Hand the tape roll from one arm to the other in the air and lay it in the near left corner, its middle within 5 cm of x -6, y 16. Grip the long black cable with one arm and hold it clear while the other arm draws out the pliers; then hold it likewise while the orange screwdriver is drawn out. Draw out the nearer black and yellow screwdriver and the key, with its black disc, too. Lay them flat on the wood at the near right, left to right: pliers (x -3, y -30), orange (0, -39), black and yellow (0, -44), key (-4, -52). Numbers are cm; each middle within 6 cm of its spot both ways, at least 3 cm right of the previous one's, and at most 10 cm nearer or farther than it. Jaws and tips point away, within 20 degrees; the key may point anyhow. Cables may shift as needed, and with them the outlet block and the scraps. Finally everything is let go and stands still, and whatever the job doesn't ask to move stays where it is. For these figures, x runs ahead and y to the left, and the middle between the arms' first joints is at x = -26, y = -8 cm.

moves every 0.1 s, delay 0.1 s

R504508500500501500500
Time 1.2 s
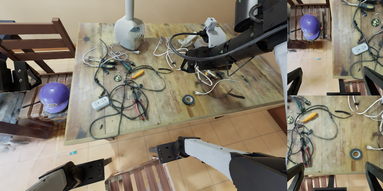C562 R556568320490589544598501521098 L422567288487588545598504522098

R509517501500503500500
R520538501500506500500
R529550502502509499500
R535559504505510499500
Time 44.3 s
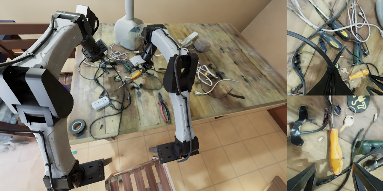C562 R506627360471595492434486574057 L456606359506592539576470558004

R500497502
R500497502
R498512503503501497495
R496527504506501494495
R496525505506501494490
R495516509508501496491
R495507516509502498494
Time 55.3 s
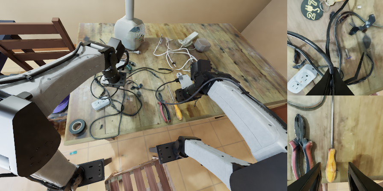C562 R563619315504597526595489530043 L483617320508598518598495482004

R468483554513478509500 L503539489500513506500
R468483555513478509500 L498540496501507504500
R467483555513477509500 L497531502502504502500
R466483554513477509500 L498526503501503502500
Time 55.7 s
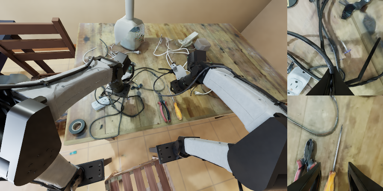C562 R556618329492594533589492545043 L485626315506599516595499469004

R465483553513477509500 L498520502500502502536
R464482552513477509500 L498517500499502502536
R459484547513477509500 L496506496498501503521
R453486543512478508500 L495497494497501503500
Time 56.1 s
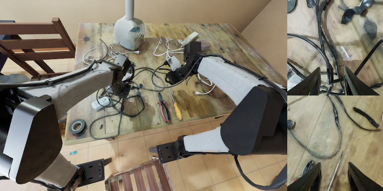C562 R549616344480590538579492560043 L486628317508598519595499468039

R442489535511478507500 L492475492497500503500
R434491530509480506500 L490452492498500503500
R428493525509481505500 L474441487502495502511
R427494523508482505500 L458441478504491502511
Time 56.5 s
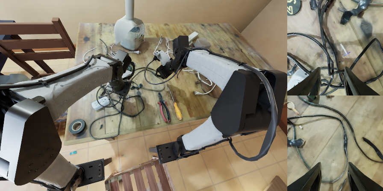C562 R533617353470587538566491574043 L485621317507598519595499468042

R428495523508483504500 L438452469505485503517
R429495524507485504500 L428464465504482503511
R429495523507485504500 L426474463503481503517
R430496522507485504500 L428476465503480503512
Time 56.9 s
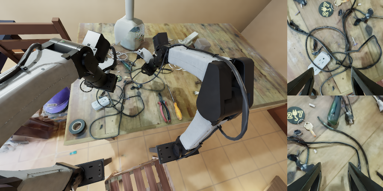C562 R511619358462585536553488584043 L469601311505595532598500482063

R430497521506485504500 L431474467504481502517
R430498520506485503500 L432474468505482502511
R430499519506485503505 L438477469504484501515
R430500516505484502505 L445481471503487501510
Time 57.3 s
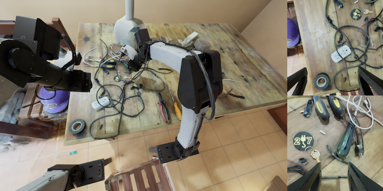C562 R490621365456583534540484590044 L446589303496591542600501506084

R435501513504485502500 L458487475501490500510
R440503510503485501500 L468489481501493499505
R451503506501487501500 L480491487501497499505
R459503503500489501500 L487492492501499500500
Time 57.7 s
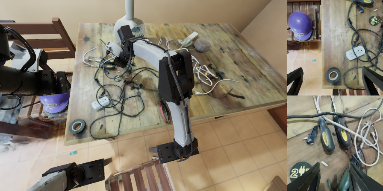C562 R470622371450580533528479594047 L431584296489589544598501522096

R471502498499491501500 L495495495
R478501495499492501500 L498497497
R485501493498494501500 L500498498
R488499494498495502500 L499498498
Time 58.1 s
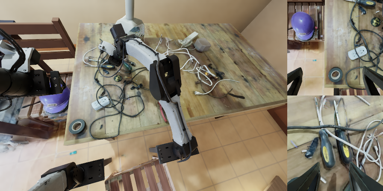C562 R462623373449580531522477595047 L429582295489589545597501522098

R490499494498496502500 L499498498
R491499494499496502500 L499498498
R490499495499496502500 L499498499
R490499495499496502500
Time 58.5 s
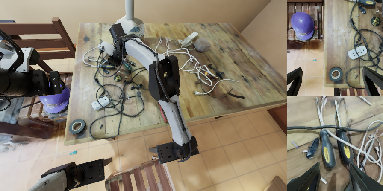C562 R462623373449581530522478595047 L428582295489589545598501522098

R491499495499496502500
R494499496499497502500
R497499497
hold
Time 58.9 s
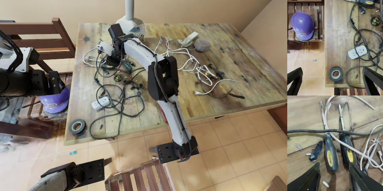C562 R460623371447580528519479596047 L428582295489589545598501521098

hold
hold
hold
R502504502495500505500
R502508503490499510500
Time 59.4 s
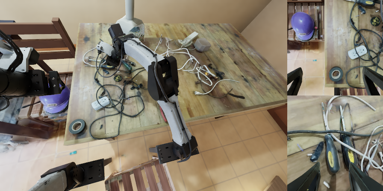C562 R459623371446580527518480596047 L428582295489589545598501521098

R502513504486498514500
R503516506484499515500
R498523506487500512500
R490528504491500509500
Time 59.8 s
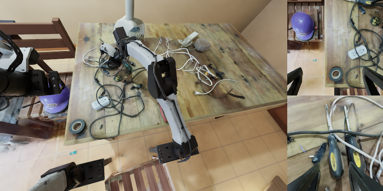C562 R460628372437576516517493598047 L428582295489589545598501521098

R487526502495501506500
R486520501498501504500
R488510502500501503500
R490504502
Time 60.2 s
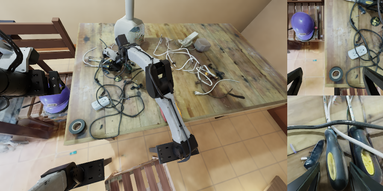C562 R458637373434574512517499598047 L428582295489589545598501521098

R494502503
R496500503
R497498503500501502495
R497498502500501502495
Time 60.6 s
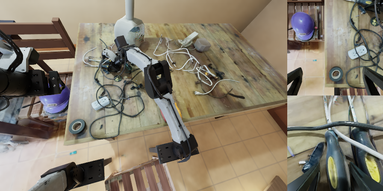C562 R457639373434574512517499599047 L428582295489589545598501521098

R497498502500501502490
R498500501499501501490
R499501500499501501490
R500501499499501500490
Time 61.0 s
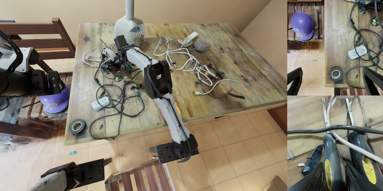C562 R456638374433573513518499598035 L428582295489589545598501521098

R501502499499500500490
R501503498499500499490
R501502498499500499495
R501502498499500499495
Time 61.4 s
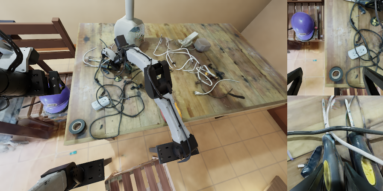C562 R456638374432573513518499598032 L428582295489589545598501521098

R501498498499500499495
R501493497499500499505
R501488496
R502483495
R501481491499503496500
R500480489500506494500
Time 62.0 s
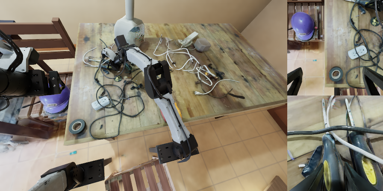C562 R456638373433573513519500598032 L428582295489589545598501521098

R500479487500508492500
R500478487501508491500
R500479488501508492500
R501479490501508492500
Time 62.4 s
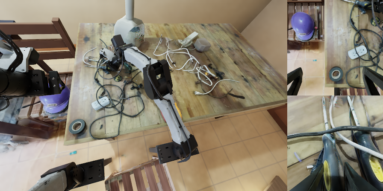C562 R455637370438577515524501597032 L428582295489589545598501521098

R503478491502509492500
R503477493503508493500
R504478496503506495500
R504479499503504496500
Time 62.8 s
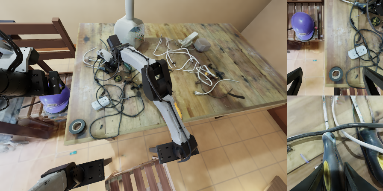C562 R454636367444581517530501595032 L428582295489589545598501521098

R505480501503503498500
R505479501503502498500
R505479502504502498500
R504480502504502499500
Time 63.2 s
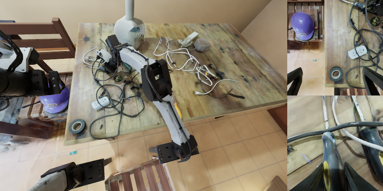C562 R454636367446582518532501595031 L428582295489589545598501521098

R502482503503501500500
R499485503503500502500
R497490504502500502500
R497494504502500502500
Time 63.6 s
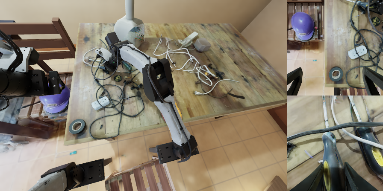C562 R456633366448583520533499594031 L428582295489589545598501521098

R497495504
R497495504
R497495504
R497495503
R497495503
R498497502
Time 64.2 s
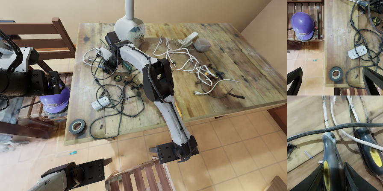C562 R456632367448583520533498594031 L428582295489589545598501521098

R498497502
R499499501
hold
hold
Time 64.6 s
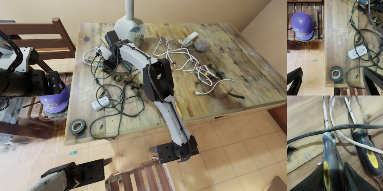C562 R455631367447582522533497594031 L428582295489589545598501521098

R500502498
R500502499
R500502499
R500502499
R500502499
R500502499
R515500496
R530498493
R537497491
R542492496
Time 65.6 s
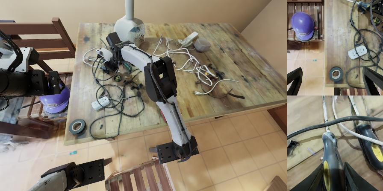C562 R459632364448583519534499594031 L428582295489589545598501521098

R543491500503499502500
R540495497503498501500
R540497493502497501500
R539496491502498501500
